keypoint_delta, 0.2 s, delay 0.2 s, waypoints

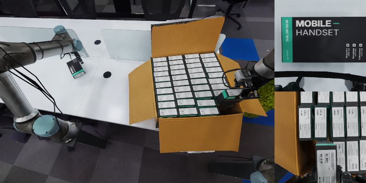R 429 581 290, -2 100 0, -2 0 100, 41. L -594 809 804, 0 100 0, -55 0 84, 82. Camera 879, -8 87 49, 100 10 0

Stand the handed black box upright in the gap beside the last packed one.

R502534504492499539494499460 L500500500497501504503501498
